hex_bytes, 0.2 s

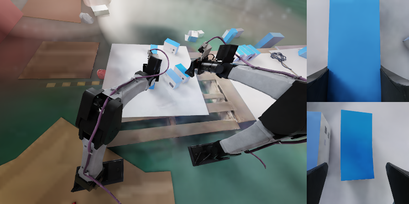R 291 428 450, -48 53 70, 82 -3 58, 87. L 19 489 425, 6 57 82, 100 0 -7, 55. Camera 557, 7 91 41, 100 -7 0

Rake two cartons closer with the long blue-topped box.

8008008008008008000007CF8038267FB7E67D5DAB
